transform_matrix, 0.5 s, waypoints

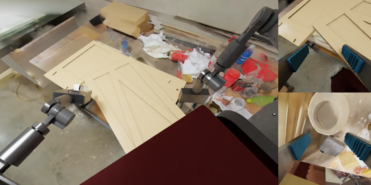R 211 -512 90, -5 -2 -100, -58 -81 5, 74. L 569 7 206, 59 -35 -73, -59 -80 -8, 74. Base. Head -31 57. Camera 47 -42 844, 46 -29 -84, -53 -85 1
right matrix: 0.814 -0.579 -0.051 0.211 -0.580 -0.814 -0.023 -0.512 -0.028 0.048 -0.998 0.090; gripper: 0.074
left matrix: 0.554 -0.588 0.589 0.569 -0.476 -0.805 -0.354 0.007 0.683 -0.084 -0.726 0.206; gripper: 0.074
base: 0.000 0.000 0.000
head: -0.549 0.998

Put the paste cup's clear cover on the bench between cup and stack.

right matrix: 0.814 -0.579 -0.051 0.210 -0.580 -0.814 -0.023 -0.512 -0.028 0.048 -0.998 0.119
head: -0.548 1.000
